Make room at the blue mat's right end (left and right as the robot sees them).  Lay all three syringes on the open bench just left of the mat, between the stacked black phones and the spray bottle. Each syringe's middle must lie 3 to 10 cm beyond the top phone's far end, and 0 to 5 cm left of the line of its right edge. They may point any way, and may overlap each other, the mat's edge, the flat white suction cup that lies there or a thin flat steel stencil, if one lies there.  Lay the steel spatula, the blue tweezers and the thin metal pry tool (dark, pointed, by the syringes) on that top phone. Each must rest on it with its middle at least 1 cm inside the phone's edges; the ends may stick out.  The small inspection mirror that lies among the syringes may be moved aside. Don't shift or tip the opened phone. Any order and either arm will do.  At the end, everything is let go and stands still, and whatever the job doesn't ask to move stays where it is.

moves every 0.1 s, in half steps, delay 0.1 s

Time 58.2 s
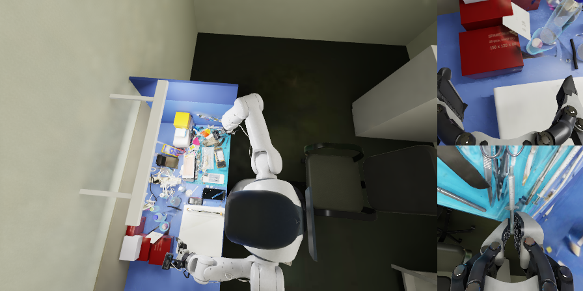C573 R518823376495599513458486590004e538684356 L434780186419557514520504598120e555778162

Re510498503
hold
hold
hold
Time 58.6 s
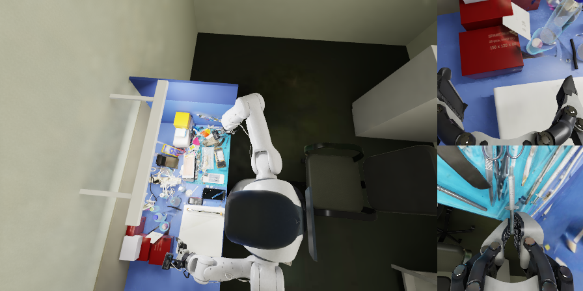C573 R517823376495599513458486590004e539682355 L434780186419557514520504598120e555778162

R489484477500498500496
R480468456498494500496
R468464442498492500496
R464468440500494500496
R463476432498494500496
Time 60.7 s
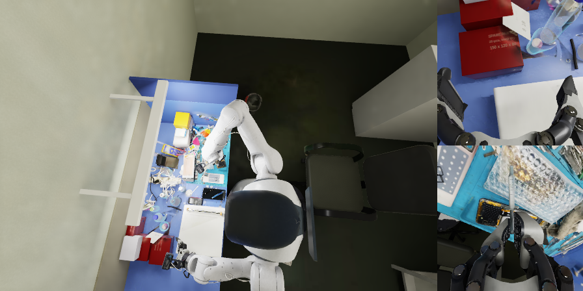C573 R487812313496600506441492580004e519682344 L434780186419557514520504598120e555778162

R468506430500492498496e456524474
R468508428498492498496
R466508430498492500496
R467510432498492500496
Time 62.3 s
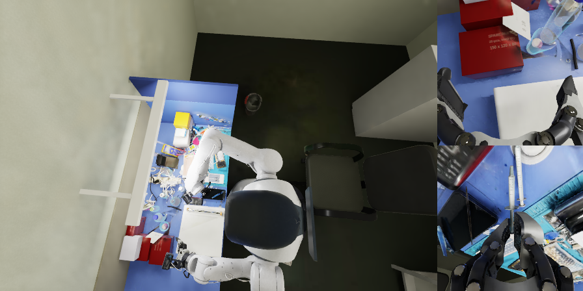C573 R467824270498600503430496571004e494700317 L434780186419557514520504598120e555778162

R496518484e490504473
R499518490e493502475
R500516498
R499514496
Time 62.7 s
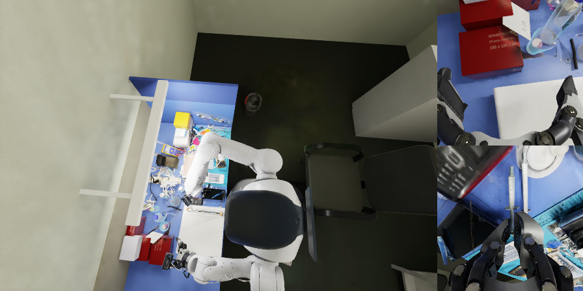C573 R466826268498600503429496570004e492702313 L434780186419557514520504598120e555778162

R499514496
R501514496
R502514498e496500482
R500512498e495496480
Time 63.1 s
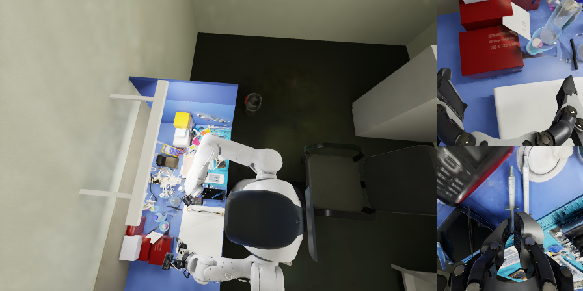C573 R466829267498600503429497570004e492703312 L434780186419557514520504598120e555778162

R498506500500500500514
R496500499500500500508
R498500498500500500505
hold
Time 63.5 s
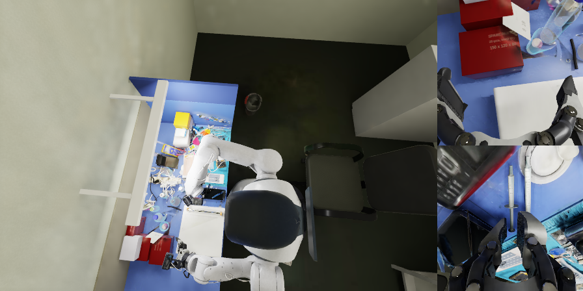C573 R466830267498600503429497570012e491702310 L434780186419557514520504598120e555778162

hold
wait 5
R503474510500502502500
R505450520500504502500
R508448541500510502500
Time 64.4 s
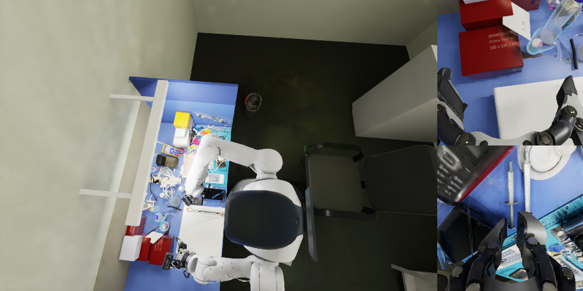C573 R467825269498600503430496571012e493699313 L434780186419557514520504598120e555778162

R512458559501512504500
R517472568501514504500
R517476570500514502500
R517480570502514502500
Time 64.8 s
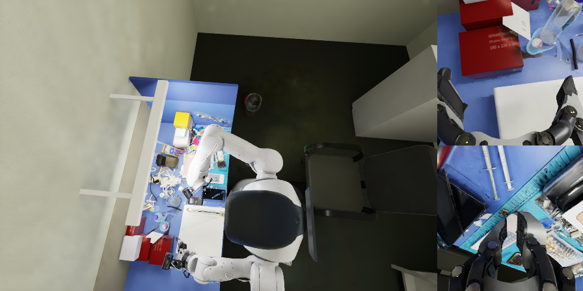C573 R470819281496600504436494577012e498692322 L434780186419557514520504598120e555778162

R515482571503514504500
R517486570501514504500
R520488572500514502500
R520490572502514502500
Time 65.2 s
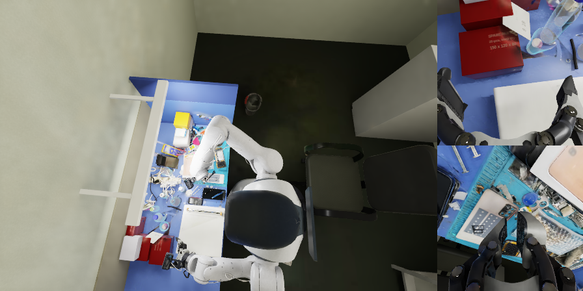C573 R473817295495600506444492582012e504688331 L434780186419557514520504598120e555778162

R517492570501514504500e544496555
R517492570501514504500e548498556
R522494572500516502500
R520494572500514502500
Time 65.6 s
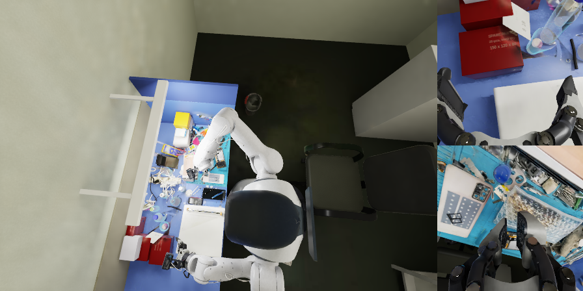C573 R476815310493599508452490587012e512687341 L434780186419557514520504598120e555778162

R519496570500514502500
R517496570501514504500
R519498570501514504500
R519498570502514502500
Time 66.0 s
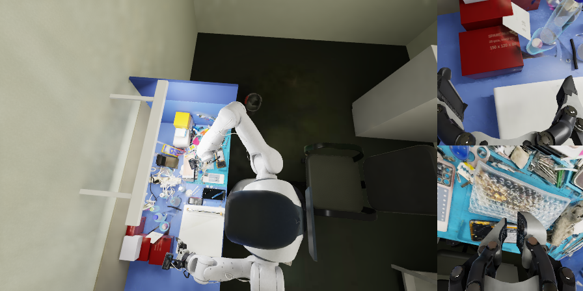C573 R480815324492599509460488591012e521686348 L434780186419557514520504598120e555778162

R519498568502514502500
R515500571501514504500e555510537
R516502573501514504500e557514537
R517504570501516504500
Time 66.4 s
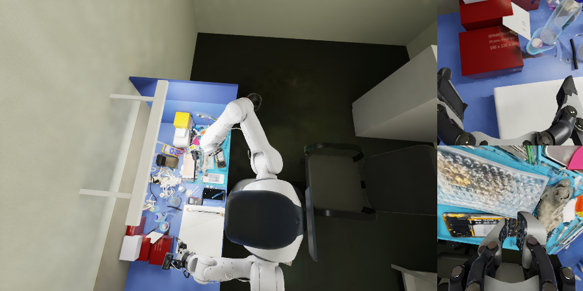C573 R483815338492599511469487594012e530686353 L434780186419557514520504598120e555778162

R517502570501516504500
R517504570501514504500
R516504573503514504500
R516506573503514504500
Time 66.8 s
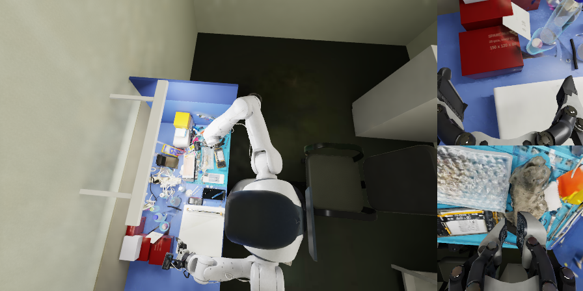C573 R487816352491599513478485596012e538688357 L434780186419557514520504598120e555778162

R515508571501514504500e539518519
R515512571501514504500e537522517
R515514571500514502500
R508508543502508502500
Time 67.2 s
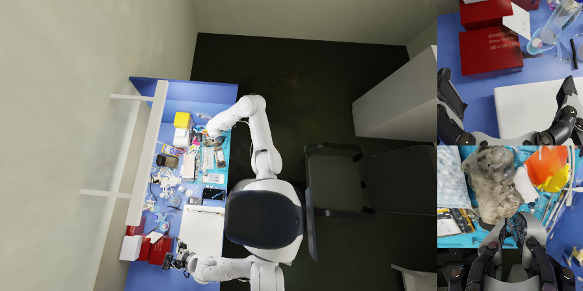C573 R490818366491598515487484598012e543690360 L434780186419557514520504598120e555778162

R507508537502508502500
R507512537500508502500
R510514543500510502500
R507510523
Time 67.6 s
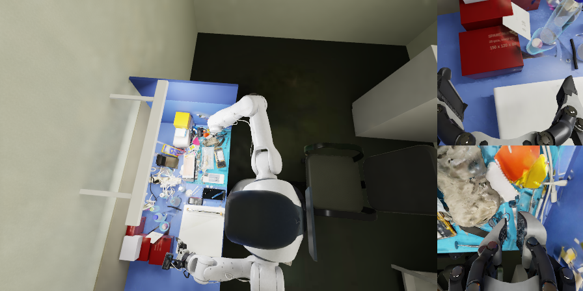C573 R491820374490598517493483598012e545692361 L434780186419557514520504598120e555778162

R506512517500504500500
R504514518500504502500e511520507
R504514518e513520508
R504512512500504500500
